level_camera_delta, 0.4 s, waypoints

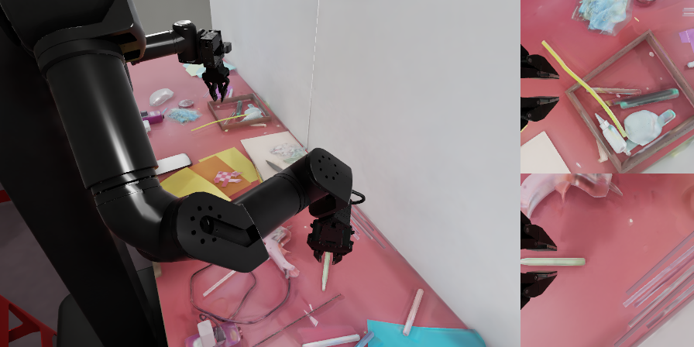R 149 660 514, 6 98 20, 97 -1 -25, 25. L -163 573 1183, 2 100 7, 97 0 -25, 21. Camera 709, -1 62 78, 100 1 0

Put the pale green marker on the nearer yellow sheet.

R505536510500500500499 L500500500500500500499
